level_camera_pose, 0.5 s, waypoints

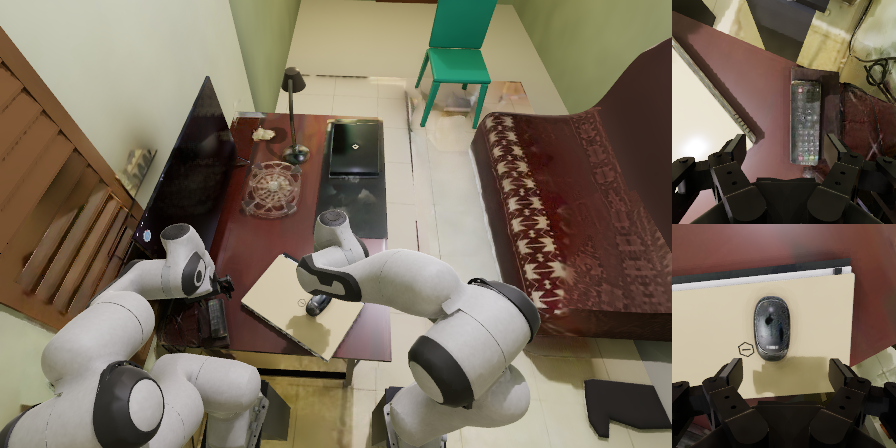R -41 1030 462, -9 99 -11, 78 0 -63, 77. L -386 1042 419, 4 99 -15, -95 -1 -31, 70. Camera 1211, -1 83 56, 100 1 0
R490758365491599489578500437077 L404760355504599485405499469070

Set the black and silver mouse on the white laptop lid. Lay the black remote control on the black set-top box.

done
